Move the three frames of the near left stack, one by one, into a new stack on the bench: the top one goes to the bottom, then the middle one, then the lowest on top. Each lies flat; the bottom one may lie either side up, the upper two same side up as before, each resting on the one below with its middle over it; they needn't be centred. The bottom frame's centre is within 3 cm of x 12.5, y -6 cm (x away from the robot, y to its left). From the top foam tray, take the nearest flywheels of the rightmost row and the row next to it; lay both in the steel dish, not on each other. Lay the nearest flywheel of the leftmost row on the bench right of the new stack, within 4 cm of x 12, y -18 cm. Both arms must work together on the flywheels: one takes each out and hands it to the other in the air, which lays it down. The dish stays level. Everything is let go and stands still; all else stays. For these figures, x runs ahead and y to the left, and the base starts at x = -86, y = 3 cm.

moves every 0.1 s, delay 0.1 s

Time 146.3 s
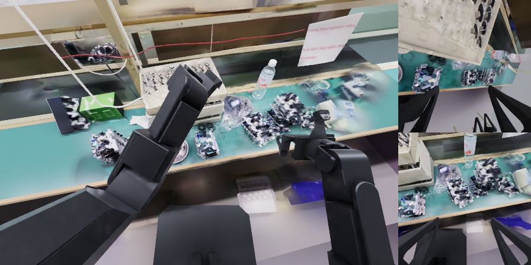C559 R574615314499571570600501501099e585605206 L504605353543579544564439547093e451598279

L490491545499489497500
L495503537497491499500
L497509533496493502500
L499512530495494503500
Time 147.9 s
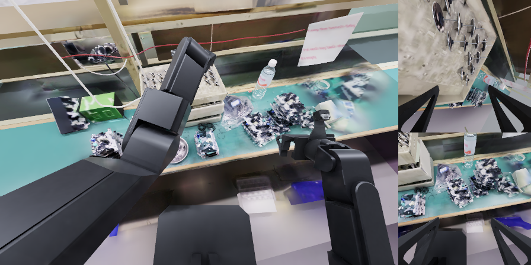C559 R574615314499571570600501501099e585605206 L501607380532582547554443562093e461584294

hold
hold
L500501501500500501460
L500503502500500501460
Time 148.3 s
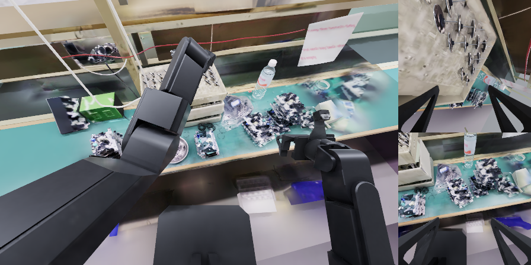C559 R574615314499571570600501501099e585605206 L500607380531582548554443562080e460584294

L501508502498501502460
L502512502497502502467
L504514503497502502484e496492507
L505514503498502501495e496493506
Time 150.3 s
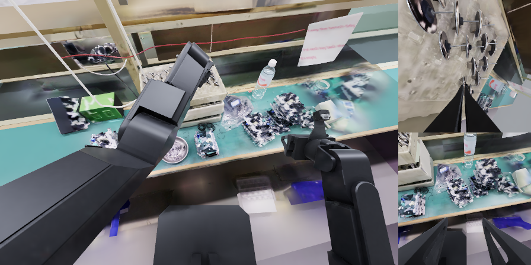C559 R574615314499571570600501501065e585605206 L503616385529585545559447561003e459579298

hold
hold
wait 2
R497498501500497500500 L501498500
R494497502500494500500 L501496500
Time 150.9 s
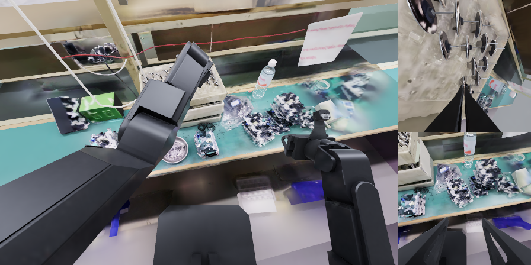C559 R574615314498571570600502501065e586605206 L503616385529585544558447562003e459579298

R488495505501487501500 L501491500
R481493507501482501500 L500488500
R480492509500479500500 L501481501
R477491511500477502500 L501473503
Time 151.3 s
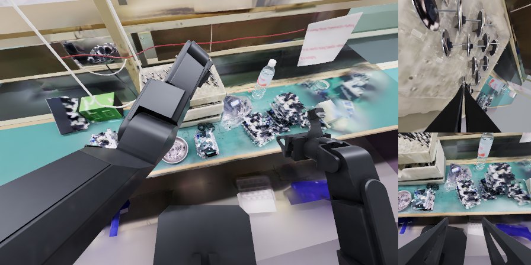C559 R567613315482570569598504521065e592603208 L503616384530586542557449564003e459579299

R478492512500477501500 L499466498504502500498e485492506
R479494511500477501500 L499462492506503498498e479497503
R478494511500477501500 L495466478509506497498
R479495511500478501500 L498472464508509493498
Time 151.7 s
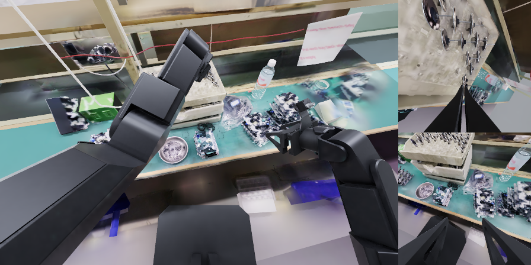C559 R555608318454568558582508556065e603599220 L501602380533583545557444561003e452580297

R478494512500478502500 L500486449508511490498
R478494512500478501500 L499491444508512489498
R480495512499478501500 L499492443509513488498
R479495512499477501500 L498493445510513487498
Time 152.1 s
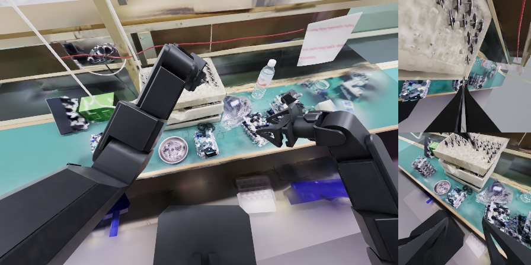C559 R543604320434564539558511580065e609594235 L501599360551573545556432547003e441592284

R480496513500478500500 L498500444509513485498e482538438
R480496512500478501500 L495506444509513485498e484536431
R479496512499478501500 L495510445508512485498
R480496513498479501500 L494510446507512486498
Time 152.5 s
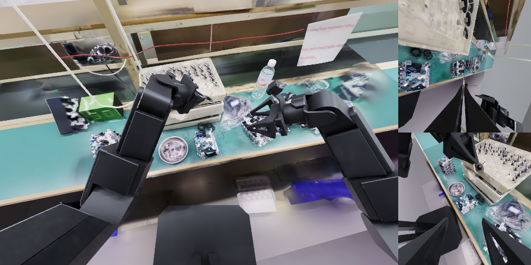C559 R533601323423561515527511596065e610589253 L501601339574554540547416526003e435604262

R479495514499479501500 L497510457506509490498
R477496513499478501500 L502510465504507493498
R472498511499480502500e487477551 L506506478502504495498
R471500510499483502500e484479546 L505503487
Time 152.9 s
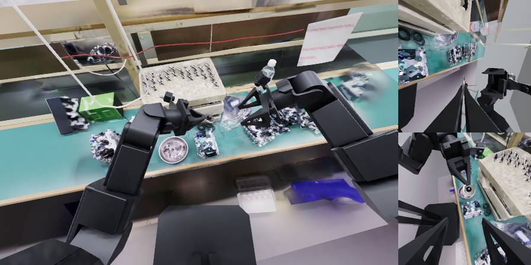C559 R524597326419558491496511599065e607583271 L502606326583543535540410517003e431609246

R476507504499489499500 L504500494
R474509502498494500500 L504497496
R478510497499496500500 L503498496
R485507499 L503498496
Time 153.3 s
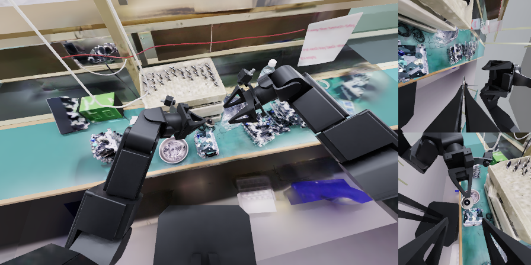C559 R516600326421558481485512598065e602580280 L502606325583543535539410517003e431609243

R494503500 L503498496
R497502500 L503498496
R498501501 L502499497
R498501501
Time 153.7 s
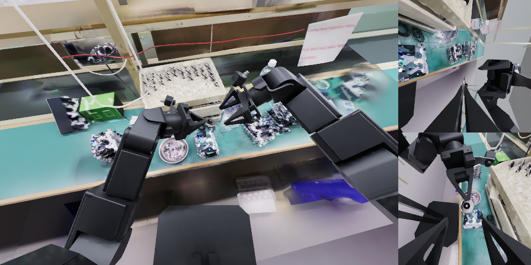C559 R515601326421558481485511598065e600581281 L502606325583542535539409516003e431609243

R498501501
R498502501
R498501501
hold
hold
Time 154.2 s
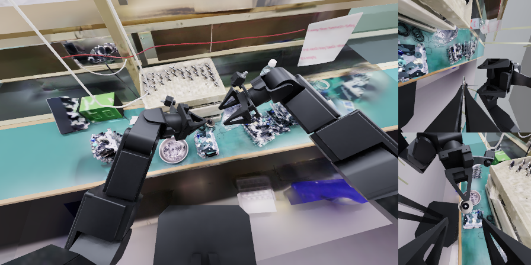C559 R514601326421558481485512598065e599582281 L502606325583542535539409516003e431609243

hold
R496503499
R492505499
R485508498
R484511497
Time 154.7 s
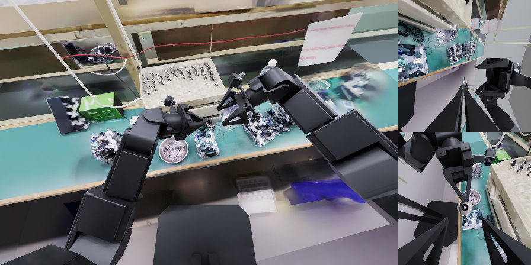C559 R511603326422560481484510598065e597583281 L502606325583542535539409516003e431609243

R486510495
R490509496
R492507498
R493506498
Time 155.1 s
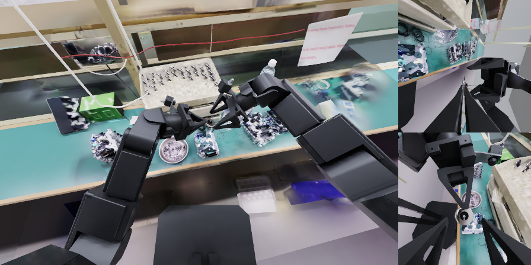C559 R506606325422560481484511598065e592586281 L502606325583542535539409516003e431609243

R494506497
R496506497
R495505497e499501498
R494505497e499501499
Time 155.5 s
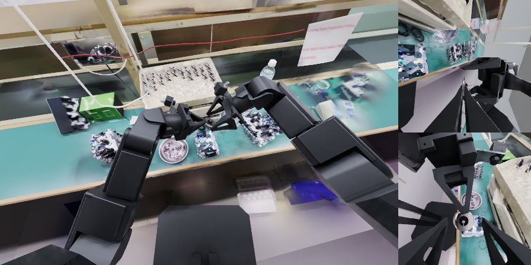C559 R504608325422559481484510598065e590587281 L502606325583542535539409516003e431609243

R497505497
R498504497
R498503497
R499503497
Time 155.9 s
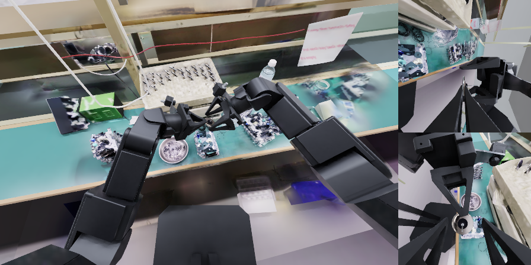C559 R503608325421559482484510598065e590588281 L502606325583542535539409516003e431609243

R499503497
R499503497
R499502497
R500502498
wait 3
R500499500500500500463
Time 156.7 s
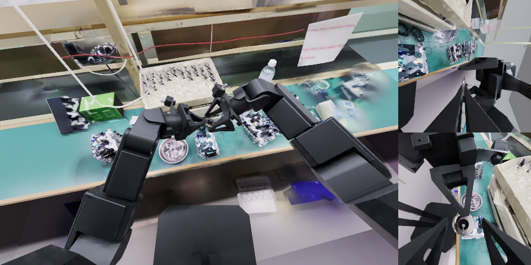C559 R503609324421559481484511598065e590588281 L502606325583542535539409516003e431609243

R500499500500500500463
R500499500500500500476
R500499500500501500490
R500499500500501500490
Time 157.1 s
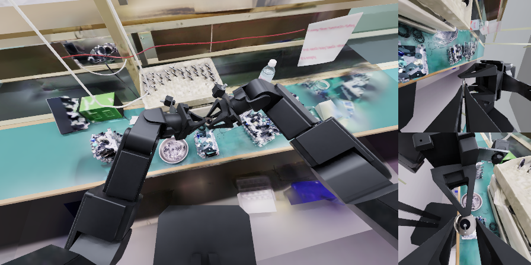C559 R503609324421559481484511598039e590588281 L502606325583542536539409516003e431609243

R500499500500500500490
hold
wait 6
L500499500500500500520
L500499500500500500520
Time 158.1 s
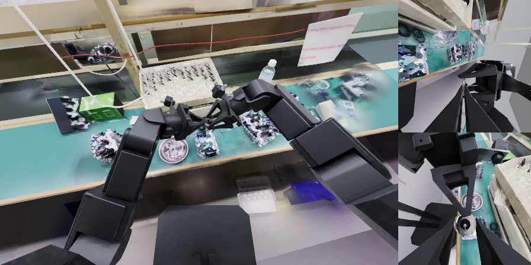C559 R503609324421559481485511598039e590588280 L502606325583543535539410516006e431609243

L500499501501500500516
hold
hold
hold
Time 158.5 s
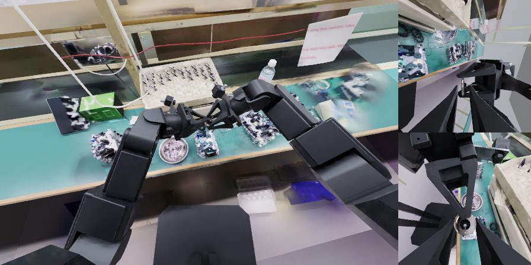C559 R503609324421559481485511598039e590588280 L502606325584542535539409515021e431609242

hold
L497499499
L494497498
R500505500500502499490 L486492495
R500509500500505497490 L480489493
R498520500500509495490 L474487495
R496528497500512494490 L477486497
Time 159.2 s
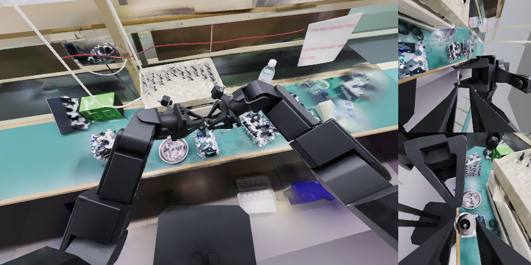C559 R504613325424563485490511599039e589589279 L499603322584542534539409515021e429609242

R492533496499515493490 L482484499
R492535497500517492490 L485484500
R488532497501517493490 L486483502
R486531496500516493490 L486482503
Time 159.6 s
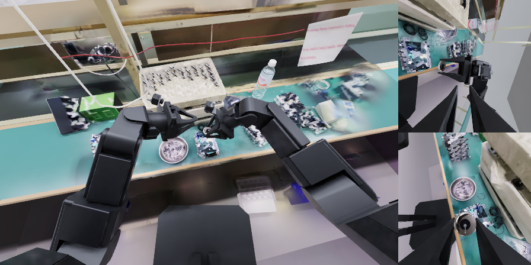C559 R503629326433574502514510599039e584598269 L493599320584542534539409517021e425608241

R473524498500515493490 L490481510502497502500
R464519500500514494490 L494480516502496503500
R450512499500511496490 L507481528501495505500
R445513498500511495490 L518485536500493508500
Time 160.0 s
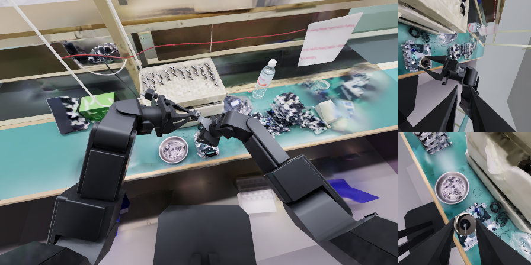C559 R492639328446582520540503592039e570605262 L490595324580547537542412522021e425606249

R444516495499510495490 L529487545499492509500
R446520493497509495490 L535492549497491509500
R456524493497506495490e464497508 L531499550495490510500
R462525495497504497490e471494512 L527504549495489511500
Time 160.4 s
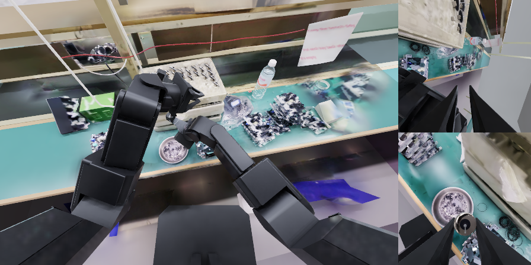C559 R474644328455585527552500586039e554607262 L499591339570556545548417529021e433602267

R475526498499501496490 L519512548494488512500e537481539
R482520505 L515518546493488512500
R487513503 L512522545492488511500
R492509502e497493514 L508523545493487513500
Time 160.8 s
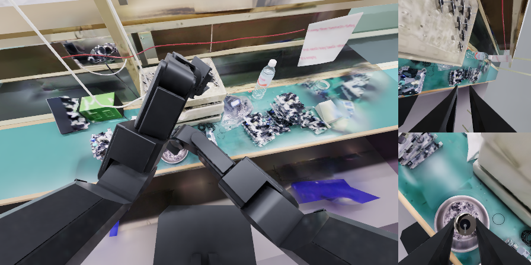C559 R464654327458587527554500584039e546606265 L506595357552569551554427543021e447595282

R496503503e503493514 L506524543493488512500
R500499505 L508524540492489511500
R505500506 L505523533494491508500
R506502504 L505521526495494505500
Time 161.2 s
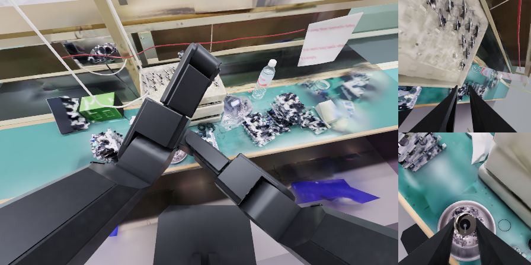C559 R461654326458587526553500585039e545604268 L509603373532579552556439556021e459587291

R506501504 L501517514496496503500
R504500503e508495511 L500512508497498501500
R502499503e507495511 L499503506
R502499503 L499499504
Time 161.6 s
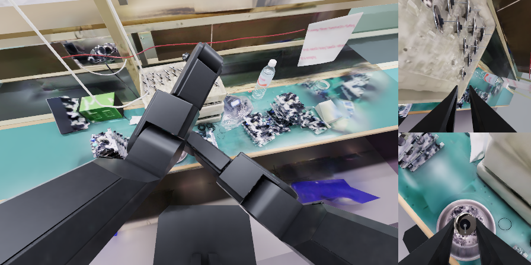C559 R462655327459587527554500584039e546603270 L510609378528582551556443560021e464585293

L500497503
R499500498 L500497504
R499500498 L500496504
L500497503
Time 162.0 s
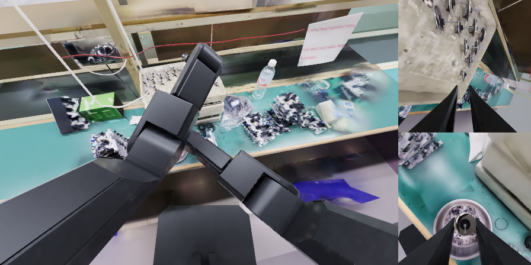C559 R462655327459587527553499585039e547603271 L510609378528582551556443561021e464585293

L501496503
L501498501
hold
hold
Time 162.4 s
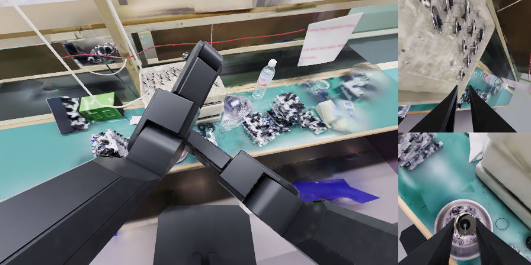C559 R462655327458587527554500584039e547603271 L510609378528582551556443561021e465584294

hold
R499503500 L499503501
R498507500 L499507501
R498513501 L501513501500499499500
R496514501 L503516500
R497511502e497493511 L504515498e496501499
